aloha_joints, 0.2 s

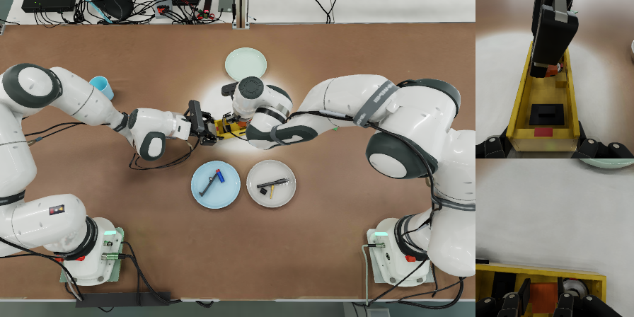R joints 52 39 -2 -103 -16 153 48, 456 13 50, 26 8 -96, 31 -95 0, 35. L joints 16 63 -41 -134 35 209 44, 424 98 19, 17 -79 -59, -98 -20 -1, 71. Camera -91 17 1055, 35 1 -94, 0 -100 -1
[0.287, 1.102, -0.718, -2.347, 0.611, 3.643, 0.776, 0.80, 0.912, 0.673, -0.035, -1.795, -0.283, 2.673, 0.831, 0.40]

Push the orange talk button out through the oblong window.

[0.275, 1.113, -0.707, -2.334, 0.603, 3.639, 0.779, 0.35, 0.915, 0.672, -0.038, -1.804, -0.287, 2.679, 0.835, 0.00]
